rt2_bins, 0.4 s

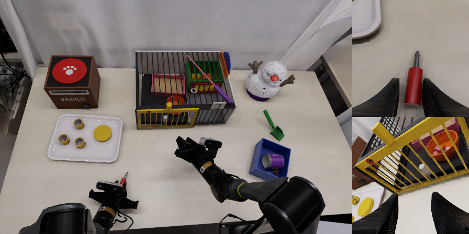R 314 -116 130, 82 43 -38, 16 -80 -58, 36. L 184 110 16, 75 -17 -64, -24 -97 -2, 24. Camera 3 3 867, 48 -11 -87, -3 -99 10

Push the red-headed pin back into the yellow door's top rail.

0 128 128 128 128 128 128 162 128 127 128 128 128 129 255
